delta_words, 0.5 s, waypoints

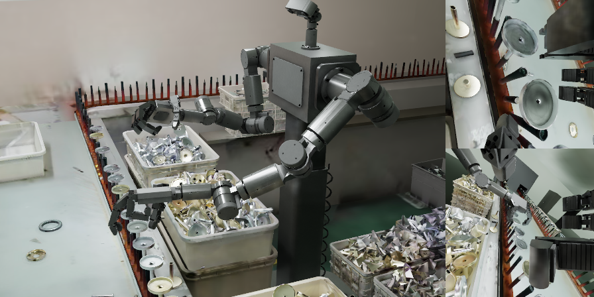R -228 587 1831, 21 36 -91, 98 -11 18, 89, tips -59 -44 148, -86 -145 147, -62 -165 144, -6 -90 64. L -263 796 1471, -10 99 -4, -81 -10 -58, 86, tips -58 65 140, -76 159 130, -55 188 129, -11 105 32. Camera 986, 0 34 94, 100 0 0

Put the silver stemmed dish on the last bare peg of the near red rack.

R right 0 tipaway 0 open 4t500500500i500500500m500500500r500500500 L up 19 away 1 tipaway 0 open 4t500500500i500500500m500500500r500500500
